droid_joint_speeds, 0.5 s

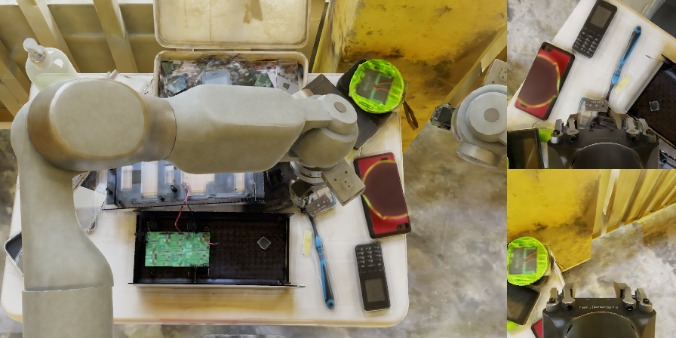R joints 12 27 -64 107 146 -13 71, 491 -333 127, 31 -16 -94, -46 -89 0, 59. L joints 146 86 -83 -88 -31 14 50, 391 -88 85, -4 -10 -99, -54 84 -6, 55. Camera 89 40 1244, 29 -1 -96, -4 -100 0

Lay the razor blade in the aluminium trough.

[0.00, 0.00, 0.00, 0.00, 0.00, 0.00, 0.00, 0.41, 0.15, -0.05, -0.11, 0.05, 0.23, -0.03, 0.11, 0.45]
